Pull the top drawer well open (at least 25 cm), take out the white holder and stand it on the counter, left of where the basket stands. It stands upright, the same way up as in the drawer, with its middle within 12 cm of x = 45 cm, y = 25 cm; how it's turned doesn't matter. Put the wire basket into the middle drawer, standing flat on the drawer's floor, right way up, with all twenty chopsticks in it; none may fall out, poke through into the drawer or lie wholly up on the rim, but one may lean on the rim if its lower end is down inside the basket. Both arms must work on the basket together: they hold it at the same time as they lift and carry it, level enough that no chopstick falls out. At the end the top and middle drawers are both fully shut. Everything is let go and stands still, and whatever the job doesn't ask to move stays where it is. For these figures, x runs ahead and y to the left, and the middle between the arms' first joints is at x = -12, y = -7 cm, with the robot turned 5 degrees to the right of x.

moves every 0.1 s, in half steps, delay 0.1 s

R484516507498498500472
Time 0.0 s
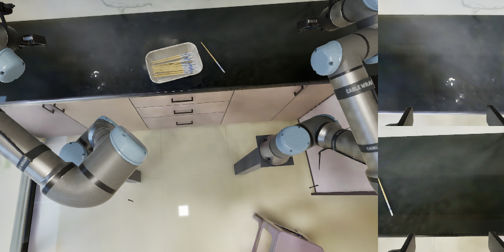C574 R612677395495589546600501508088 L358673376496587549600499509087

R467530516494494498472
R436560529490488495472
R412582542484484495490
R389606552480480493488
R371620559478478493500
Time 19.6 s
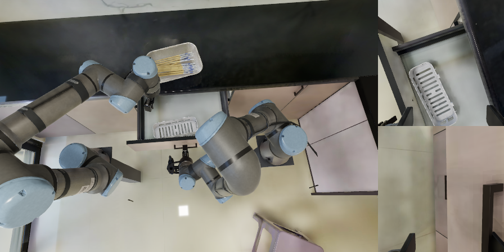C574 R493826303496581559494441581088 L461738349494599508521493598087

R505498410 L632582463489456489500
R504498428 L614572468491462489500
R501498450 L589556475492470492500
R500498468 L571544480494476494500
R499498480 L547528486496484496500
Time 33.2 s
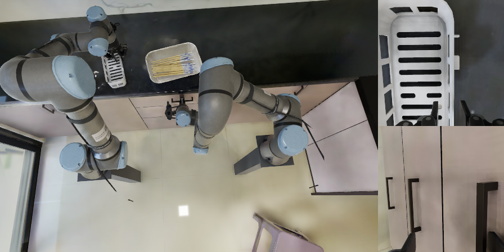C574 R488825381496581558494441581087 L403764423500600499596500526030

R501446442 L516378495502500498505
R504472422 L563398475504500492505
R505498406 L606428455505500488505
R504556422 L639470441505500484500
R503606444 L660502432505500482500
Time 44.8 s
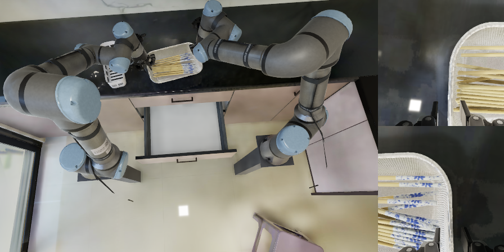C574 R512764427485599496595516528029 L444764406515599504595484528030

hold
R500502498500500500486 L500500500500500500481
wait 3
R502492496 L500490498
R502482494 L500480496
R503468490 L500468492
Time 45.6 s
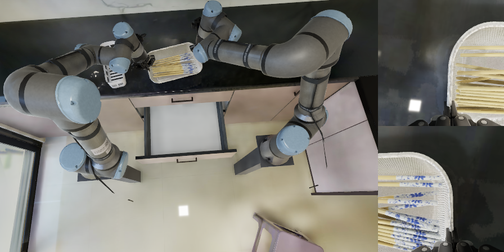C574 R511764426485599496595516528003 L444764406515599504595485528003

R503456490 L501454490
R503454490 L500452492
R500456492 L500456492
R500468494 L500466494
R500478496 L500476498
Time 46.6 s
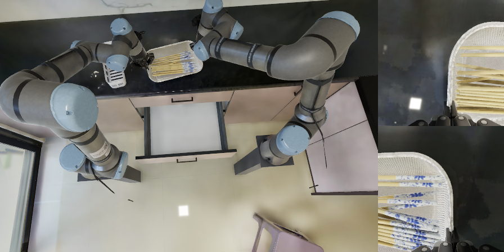C574 R512757424485599495595515528003 L444757404515599504595485528003

hold
hold
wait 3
R503502484 L503500486
R508500468500504500497 L503500474500502500496
R511498438 L509498450500506500496
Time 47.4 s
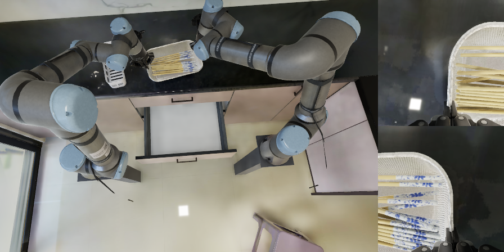C574 R512757424485599496595516528004 L444756404515599505595485528003

R517496413500508500497 L512498429500508500496
R522494383500510500497 L515496403500510500496
R525492357500512500497 L518494383500512500496
R529492335500512500497 L521492365500512500496
R531490319500514500497 L524492351500514500496
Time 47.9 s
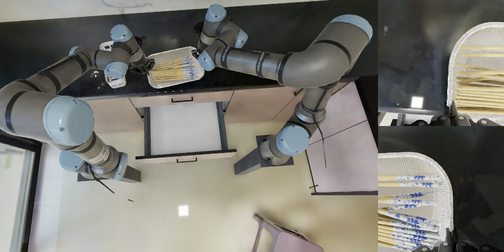C574 R514756411485599496596516524004 L446755393515599504596485524004

R534490309500514500497 L526490343500516500496
R534490304500514500497 L526490339498516500496
R534490302500514500497 L528490337498516500496
R534490300500514500497 L529490335498516500496
R534492300500514500497 L529494335500516500496
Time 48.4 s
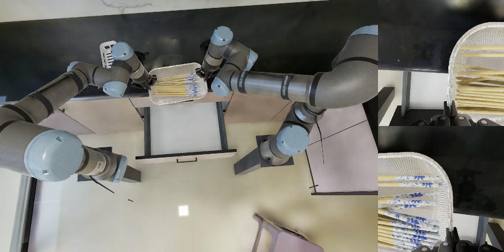C574 R519754383485599498597515517004 L450754371515599503597485517004

R534496300500516500497 L529498335500516500496
R532526313498514502497 L526528347500514498496
R529556327498514502497 L525558359500514498496
R521600371500510502497 L519600395500510498496
R515632411500506500497 L514634427500508498496
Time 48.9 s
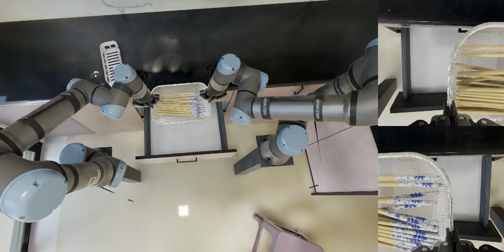C574 R524757352485599499598515508004 L454757346515599502598485509004

R509656448 L508656456
R505670472 L505672474
R503676486 L503678486
R502680494 L502682492
R502680496 L502682494
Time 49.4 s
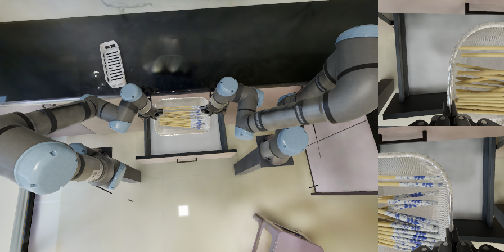C574 R525779346485599499599515507004 L455778341515599502599484507004

R500682498 L502682496
R500682498 L502682496
R500682500 L502684496
R500682500 L502684496
R500682500 L500684496
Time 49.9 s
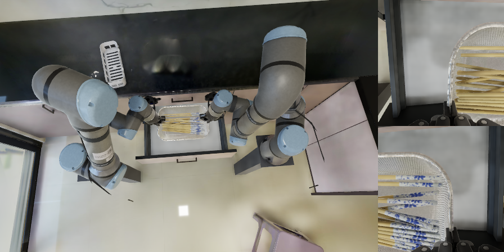C574 R525809346485599499599515507004 L455808341515599501599485507004

R500684500 L500684496
R500684500 L500684496
R500684500 L500684496
R500684500 L500684496
R500672500 L500674496
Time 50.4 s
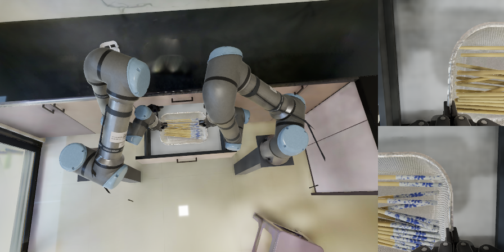C574 R525833347485599499599515507004 L455833342515599501599485507004

R500662500 L500664496
R500640500 L502640496
R500620498 L500622496
R500594498 L500594496
R500572498 L500574496
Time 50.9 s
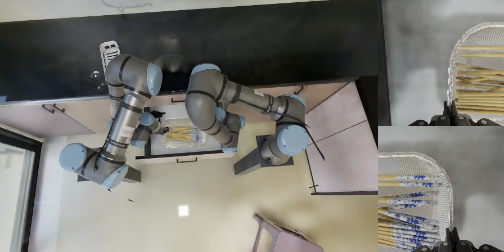C574 R525856347485599499599515507004 L455856342516599502599484507004

R500554498 L500554496
R500542498 L500542496
R500528498 L500528496
R500518498 L500518496
R500512498 L500512496
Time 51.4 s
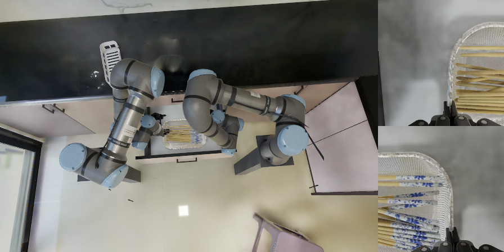C574 R525865347485599499599515507004 L455864342516599502599484507004

R500506498 L500506496
R500504498 L500504496
hold
hold
hold
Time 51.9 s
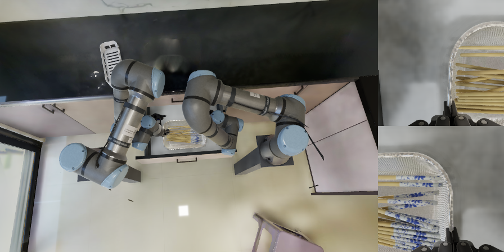C574 R525866347485599499599515507004 L455865341516599501598484506004

hold
hold
R500496500500500500525 L500498500500500502524
R502496500500500500525 L500496502500500502524
R506472500500500500525 L496472502500500502524
R508448500500500500525 L492448502500500502524
